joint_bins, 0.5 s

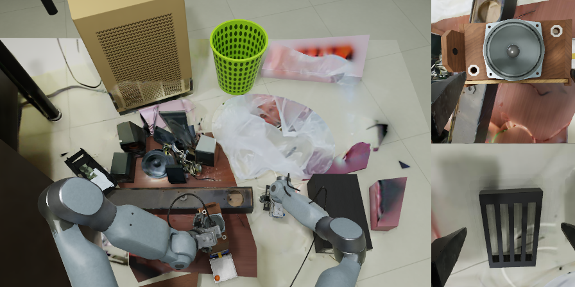R joints -1 59 -74 56 -50 31 -36, 549 -262 57, 15 -2 -99, 17 99 0, 96. L joints -54 -67 115 -133 -102 20 -38, 358 36 336, 43 -23 -87, -89 -28 -36, 96. Camera 74 -16 1528, 48 3 -88, 2 -100 -2

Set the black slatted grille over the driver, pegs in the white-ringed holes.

133 130 117 127 135 125 131 242 127 129 128 129 128 128 129 244
